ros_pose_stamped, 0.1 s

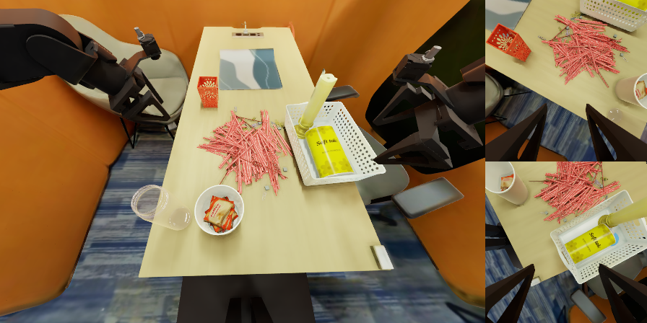R 400 -245 220, 15 34 -93, 91 -42 -1, 99. L 519 208 191, 23 -44 -87, -88 -47 0, 60. Base. Camera 221 24 444, 51 -2 -86, -2 -100 1
right_pose: {position: {x: 0.4000, y: -0.2450, z: 0.2204}, orientation: {x: -0.826, y: -0.530, z: -0.159, w: 0.105}}
right_gripper: {position: 0.0992}
left_pose: {position: {x: 0.5186, y: 0.2075, z: 0.1911}, orientation: {x: 0.829, y: -0.498, z: 0.219, w: 0.133}}
left_gripper: {position: 0.0599}
base: {forward: 0.0000, left: 0.0000, turn_left: 0.000}

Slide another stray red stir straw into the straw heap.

finished: true
